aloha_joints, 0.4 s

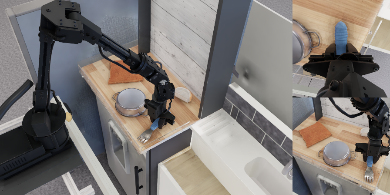R joints -20 18 29 -2 47 145, 271 -107 23, -2 1 -100, 29 -96 -2, 22. Camera -42 -545 700, 36 58 -73, 84 -54 -1
[-0.353, 0.316, 0.501, -0.038, 0.815, 2.522, 0.39]

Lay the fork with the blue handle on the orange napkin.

[-0.353, 0.255, 0.483, -0.036, 0.870, 2.516, 0.00]
